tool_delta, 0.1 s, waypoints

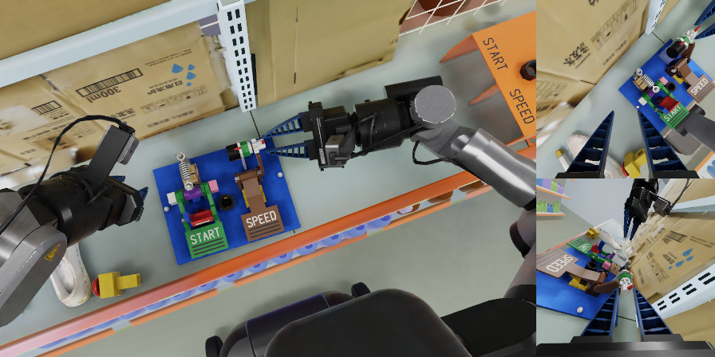R 6 757 210, -97 18 -14, -22 -61 76, 26. L -230 708 121, 18 91 38, 90 0 -43, 40. Camera 846, 0 98 19, 100 0 0

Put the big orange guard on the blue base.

R499499494500500500501 L499500500500500500499
